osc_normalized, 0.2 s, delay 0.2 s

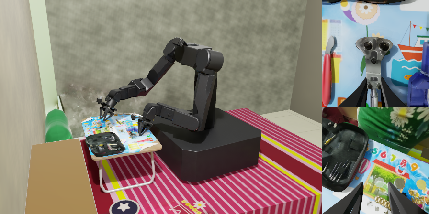R 659 -148 94, 58 21 -79, 34 -94 0, 40. L 468 5 17, 43 -1 -90, -3 -100 -1, 19. Base. Camera 1065 1550 796, -40 -85 -34, -90 43 0

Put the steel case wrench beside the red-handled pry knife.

[0.000, 0.000, 0.000, 0.000, -0.003, 0.000, 0.20, 0.000, 0.000, 0.000, 0.000, 0.000, 0.000, 0.20, 0.000, 0.000, 0.000]
